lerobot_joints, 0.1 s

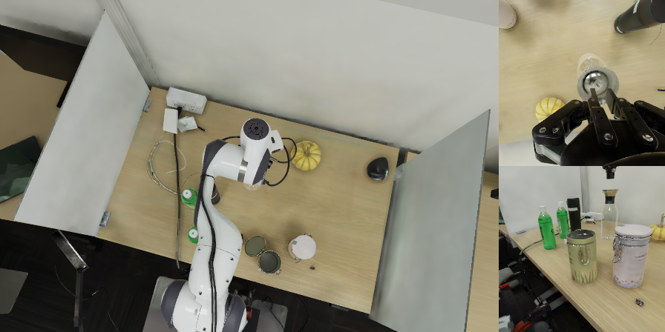R joints 4 18 -8 -83 3 102 9, 661 -28 312, -1 0 -100, 26 96 0, 20. Camera 318 -93 1571, 25 6 -97, 21 -98 0
{"j1.pos": 3.8, "j2.pos": 18.4, "j3.pos": -8.0, "j4.pos": -83.1, "j5.pos": 3.2, "j6.pos": 102.0, "j7.pos": 9.3, "grip.pos": 23}

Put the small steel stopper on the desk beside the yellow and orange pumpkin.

{"j1.pos": 4.2, "j2.pos": 19.8, "j3.pos": -8.0, "j4.pos": -87.7, "j5.pos": 3.4, "j6.pos": 108.5, "j7.pos": 9.7, "grip.pos": 23}
